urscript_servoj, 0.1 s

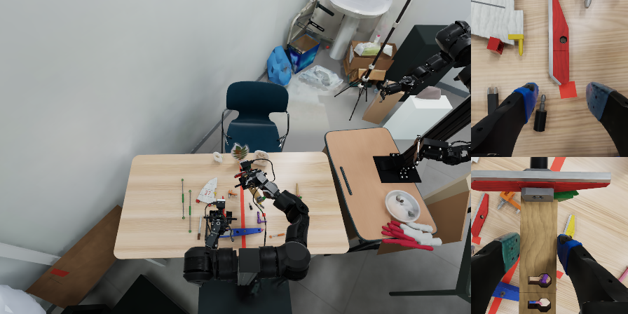R joints 63 17 -66 66 59 -20 -70, 412 -44 184, 34 14 -93, 39 -92 0, 32. L joints 2 -10 23 87 -10 17 44, 297 95 45, 58 -4 -81, -9 -100 -1, 45. Camera -97 46 1329, 49 -3 -87, -4 -100 1
servoj([1.1075, 0.2947, -1.1454, 1.1569, 1.0256, -0.3410, -1.2219]) # right
rq_move(167) # right
servoj([0.0419, -0.1703, 0.4032, 1.5120, -0.1659, 0.3041, 0.7596]) # left
rq_move(130) # left

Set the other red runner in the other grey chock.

servoj([1.1075, 0.2947, -1.1454, 1.1569, 1.0247, -0.3421, -1.2219]) # right
rq_move(255) # right
servoj([0.0007, -0.1515, 0.4014, 1.4146, -0.1794, 0.2838, 0.7063]) # left
rq_move(128) # left
